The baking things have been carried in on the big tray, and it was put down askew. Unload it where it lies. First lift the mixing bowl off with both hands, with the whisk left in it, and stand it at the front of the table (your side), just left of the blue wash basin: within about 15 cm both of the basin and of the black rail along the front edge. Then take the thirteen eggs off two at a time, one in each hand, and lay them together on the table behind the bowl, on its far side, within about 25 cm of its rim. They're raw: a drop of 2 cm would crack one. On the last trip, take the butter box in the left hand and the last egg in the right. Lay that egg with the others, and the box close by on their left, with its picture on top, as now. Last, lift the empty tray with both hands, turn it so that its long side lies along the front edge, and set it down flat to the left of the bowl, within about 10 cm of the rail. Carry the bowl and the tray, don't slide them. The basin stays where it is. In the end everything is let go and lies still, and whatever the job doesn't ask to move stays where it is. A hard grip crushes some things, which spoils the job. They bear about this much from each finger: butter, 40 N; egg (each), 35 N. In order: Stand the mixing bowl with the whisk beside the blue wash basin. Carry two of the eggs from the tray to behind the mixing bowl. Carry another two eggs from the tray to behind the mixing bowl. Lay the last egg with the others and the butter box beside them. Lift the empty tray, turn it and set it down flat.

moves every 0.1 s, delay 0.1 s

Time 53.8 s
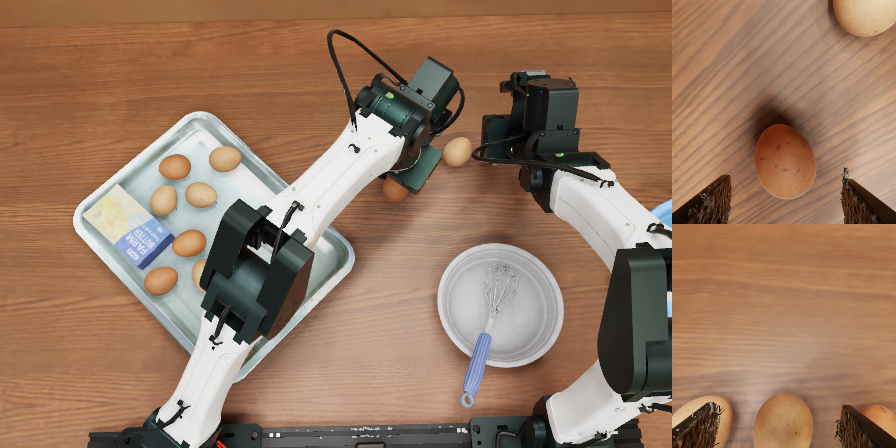C570 R566702364496573569600500506054 L526704345514597520583499444054

R471483499501492500500 L466485474501488499500
R474484500501492500500 L464493473501488500504
R473483501502492500500 L462495474501487501500
R470482500502491500500 L460494476502486501511
R467483498502490501500 L459494477504485500509
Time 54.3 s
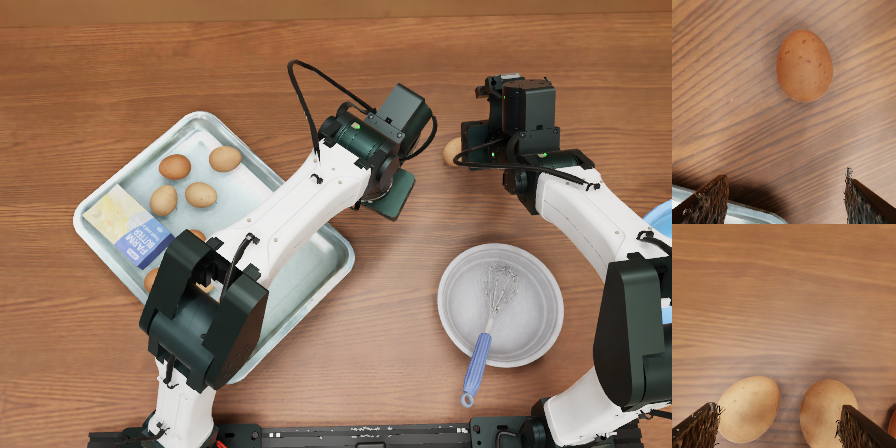C570 R558702360492576565599499513054 L514701332512597520589499454059

R462484497502488501509 L459495477505485499500
R457485495501487501509 L458496476505484499500
R452486495502485501505 L459497478505484499500
R449485496503484501500 L461498479506485500500
R448486496503484501500 L464500481505486500500
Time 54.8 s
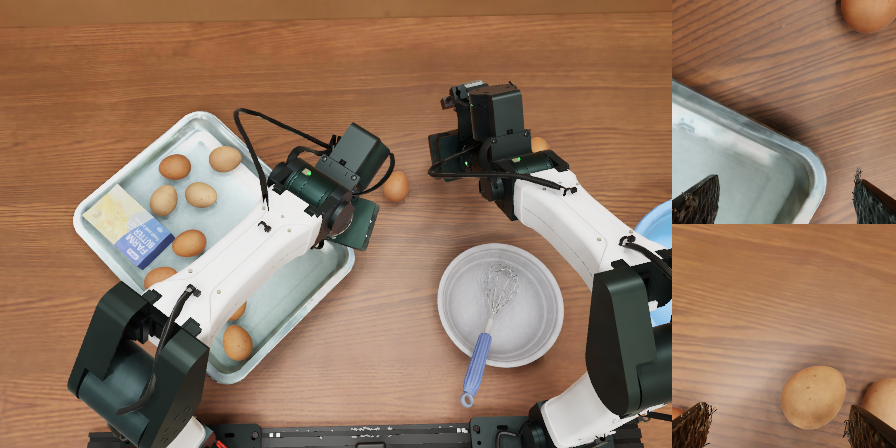C570 R545702356484578561596499527062 L500700321509596526595499470065

R447487497503484501500 L466500482505487500500
R447490496502484501500 L469501485505488500500
R447494496501484501500 L471501486505488500500
R448499495500484501500 L474501488504489501500
R448501493500484501500 L475501489504490501500
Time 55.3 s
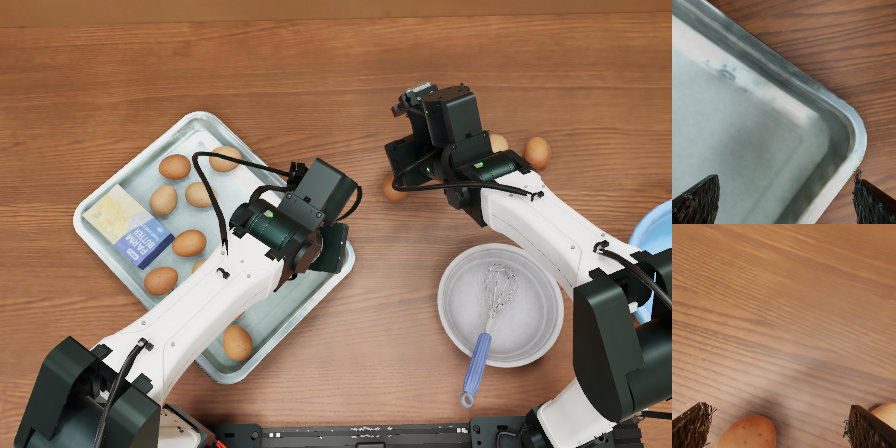C570 R527699354472576559590499544062 L490700313506595531598500483065

R447500493500484500500 L476501490504491501500
R446499493500484500500 L477502490504492500500
R446499493500484501500 L479501492504492500500
R447500492500484501500 L480502492503493501500
R447501491500484501500 L481502493503493501500
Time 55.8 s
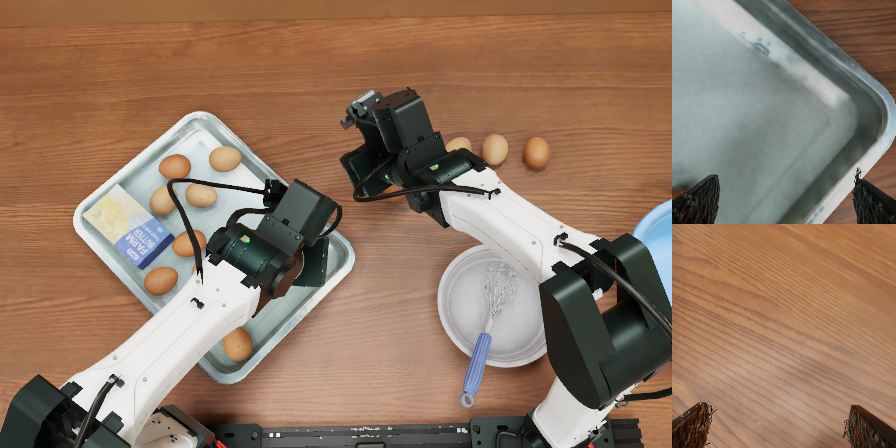C570 R509700351462576552581500559062 L484700309504594534600499491065

R447501491500484500500 L482503493503493501500
R446501491500484500500 L483502493503494501500
R446500491500483501500 L483502494503494501500
R446501490500483501500 L484502495503494501500
R447501489500483501500 L484503495503494501500
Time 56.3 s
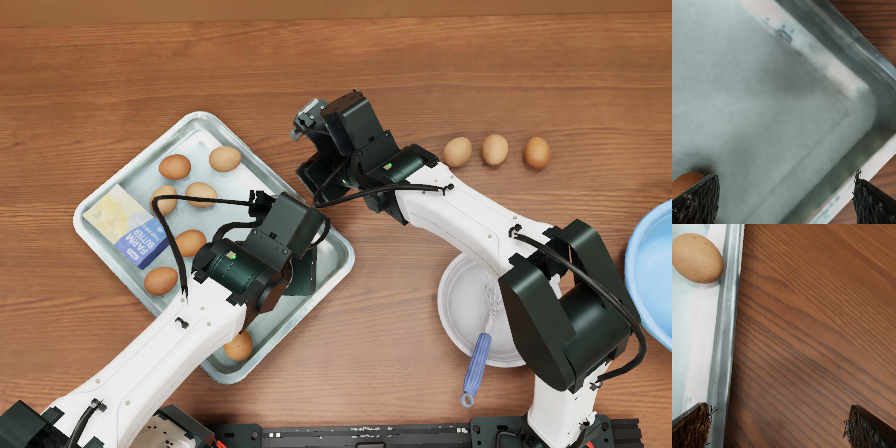C570 R491701348453576545569500572062 L480700306502593536600499496065

R446501488500483501500 L484503494502495501500
R446501487500483501500 L484503494502495501500
R446502487500483501500 L481504492503494501500
R446502487500483501500 L479505489503493502500
R446504486500485501500 L473506484503490502500
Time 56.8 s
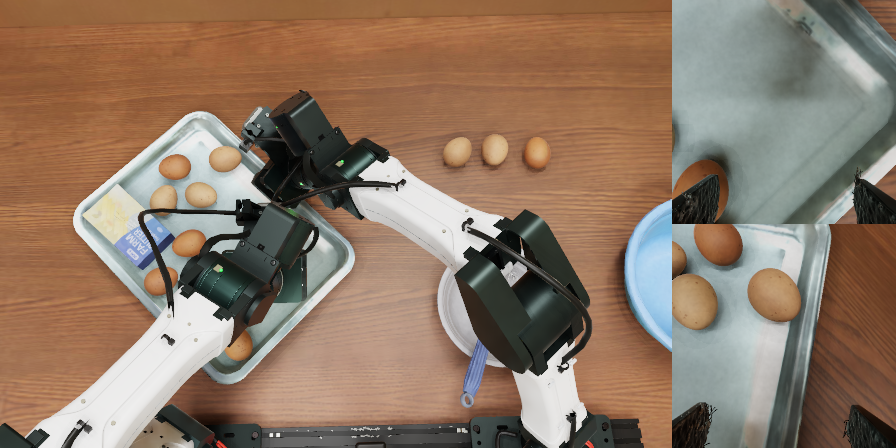C570 R473702345446576535555500584062 L477701304501593538600499500065

R448504487500486501500 L469506482504489502500
R461504488500489501500 L473506485503491502500
R466504490500492501500 L473507485502492502500
R469505491500494500500 L474509485501494503500
R468505491500494500500 L474511484500494503500
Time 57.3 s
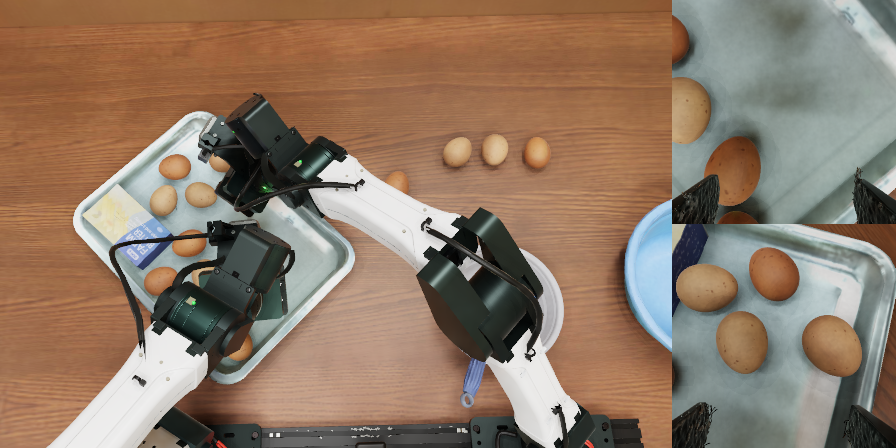C570 R459703342442576529545500590062 L469701298498591542600498509065

R471507490500494500500 L477510487500495503500
R479506492500496500500 L482509490500497503500
R483507494500497500500 L485510492500498503500
R485508495 L487512494499499503500
R484510495 L488514494499499503500
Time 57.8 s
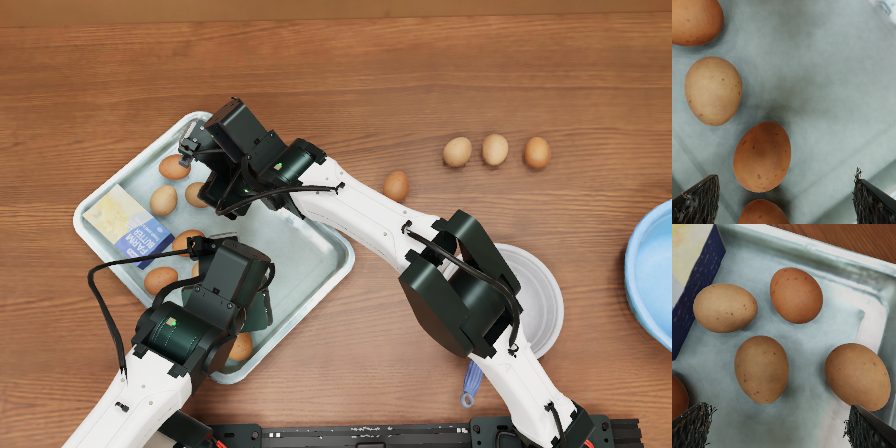C570 R452704341441576527542500591062 L464703295496591542599498514065

R484512495 L490513496
R484511495 L491513497
R484510496 L490512497
R485507496 L491510496
R487504497 L493508497
